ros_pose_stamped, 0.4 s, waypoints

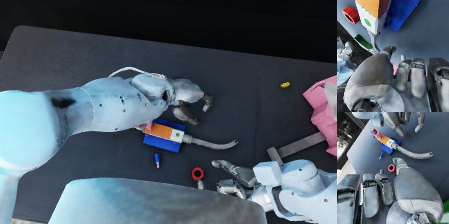R 282 -113 83, 59 77 -25, 81 -56 18, 49, tips -58 -64 200, -55 -121 201, -27 -76 98, -7 -80 92, 11 -87 83. L 458 -100 32, -27 -38 -88, 89 -44 -8, 28, tips -48 78 196, -47 114 196, -22 76 100, -3 78 94, 16 85 83. Camera 201 -15 773, 33 2 -94, 5 -100 0
right_pose: {position: {x: 0.2817, y: -0.1130, z: 0.0825}, orientation: {x: -0.672, y: -0.415, z: -0.574, w: 0.217}}
right_gripper: {position: 0.0486}
right_thumb: {thumb_x: -0.0579, thumb_y: -0.0638, thumb_z: 0.2001}
right_index: {index_x: -0.0548, index_y: -0.1205, index_z: 0.2007}
right_middle: {middle_x: -0.0273, middle_y: -0.0756, middle_z: 0.0981}
right_ring: {ring_x: -0.0071, ring_y: -0.0798, ring_z: 0.0923}
right_little: {little_x: 0.0106, little_y: -0.0874, little_z: 0.0834}
left_pose: {position: {x: 0.4582, y: -0.0996, z: 0.0319}, orientation: {x: 0.819, y: 0.521, z: -0.224, w: 0.092}}
left_gripper: {position: 0.0277}
left_thumb: {thumb_x: -0.0475, thumb_y: 0.0781, thumb_z: 0.1965}
left_index: {index_x: -0.0467, index_y: 0.1140, index_z: 0.1964}
left_middle: {middle_x: -0.0221, middle_y: 0.0758, middle_z: 0.0996}
left_ring: {ring_x: -0.0027, ring_y: 0.0778, ring_z: 0.0945}
left_little: {little_x: 0.0158, little_y: 0.0847, little_z: 0.0834}

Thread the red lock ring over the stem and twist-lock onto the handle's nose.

right_pose: {position: {x: 0.2668, y: -0.1136, z: 0.0546}, orientation: {x: -0.757, y: -0.317, z: -0.525, w: 0.224}}
right_gripper: {position: 0.0512}
right_thumb: {thumb_x: -0.0579, thumb_y: -0.0639, thumb_z: 0.2001}
right_index: {index_x: -0.0548, index_y: -0.1204, index_z: 0.2007}
left_pose: {position: {x: 0.4580, y: -0.0996, z: 0.0318}, orientation: {x: 0.819, y: 0.520, z: -0.224, w: 0.092}}
left_gripper: {position: 0.0288}
left_thumb: {thumb_x: -0.0469, thumb_y: 0.0793, thumb_z: 0.1960}
left_index: {index_x: -0.0461, index_y: 0.1126, index_z: 0.1959}
